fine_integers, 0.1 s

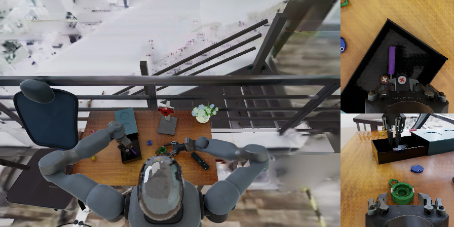R 413 21 17, 8 86 -50, 99 -10 -1, 66. L 415 292 26, 0 0 -100, -73 68 1, 30. Camera -94 -32 1268, 55 1 -84, -1 -100 -1
41331,2096,1654,-16804,-15156,-9586,6554,41455,29171,2640,12599,-28768,-92,2979

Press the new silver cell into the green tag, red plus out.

41455,2629,1369,-16808,-15135,-9593,6574,41658,29276,2190,12694,-28749,-123,2948
